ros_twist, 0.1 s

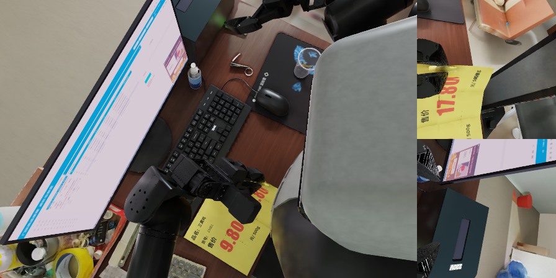R 380 -331 252, 79 22 -57, 26 -96 0, 92. L 100 -5 118, -60 -29 -74, 2 92 -38, 8. Camera 201 90 889, 9 -17 -98, -88 -48 0

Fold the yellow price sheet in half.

right_twist: {linear: {x: 0.000, y: 0.000, z: 0.000}, angular: {x: 0.00, y: 0.00, z: 0.00}}
right_gripper: {position: 0.092}
left_twist: {linear: {x: 0.018, y: 0.241, z: 0.047}, angular: {x: -0.37, y: 0.00, z: 0.05}}
left_gripper: {position: 0.000}
